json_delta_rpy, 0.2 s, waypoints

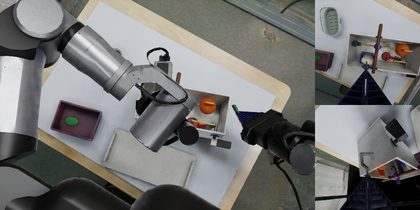R 408 -75 176, 19 56 -81, -87 47 12, 4. L 303 120 255, 25 14 -96, 47 -89 -1, 5. Camera 149 44 1125, 17 10 -98, 50 -86 0

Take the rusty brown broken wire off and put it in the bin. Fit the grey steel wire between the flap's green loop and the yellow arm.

{"right": {"position": {"x": -7.4, "y": 7.5, "z": 13.6}, "rotation": {"roll": 2.1, "pitch": -1.1, "yaw": 6.4}, "grip": 0.00}, "left": {"position": {"x": -24.6, "y": 43.7, "z": -7.4}, "rotation": {"roll": 1.4, "pitch": -2.0, "yaw": 4.2}, "grip": 0.00}}
